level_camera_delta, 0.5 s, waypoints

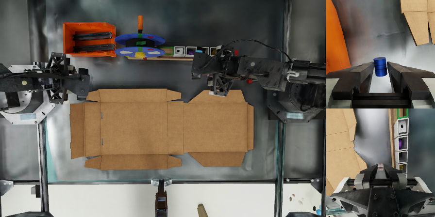R 170 808 89, -24 97 4, 15 0 99, 19. L -289 805 76, 15 98 13, -13 15 -98, 19. Camera 864, 1 100 -3, 100 -1 0

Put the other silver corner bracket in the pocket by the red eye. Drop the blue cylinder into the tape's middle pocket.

R523434537501488501481 L577457481490494492481
